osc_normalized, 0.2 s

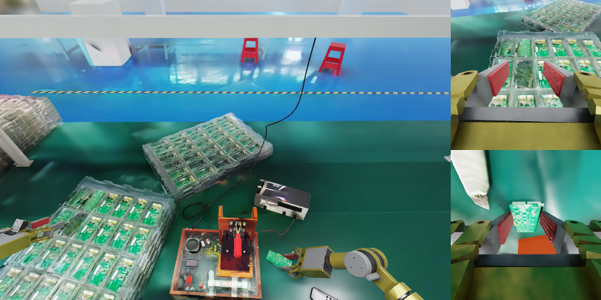R 389 -248 18, 27 50 -82, -88 48 1, 45. L 437 606 236, 76 -18 -63, -23 -97 0, 55. Base. Camera 59 -1 941, 74 0 -68, 1 -100 0

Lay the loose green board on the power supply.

[-0.003, 0.002, 0.076, 0.000, 0.003, -0.020, 0.05, 0.000, 0.000, 0.000, 0.000, 0.000, 0.000, -0.36, 0.000, 0.000, 0.000]
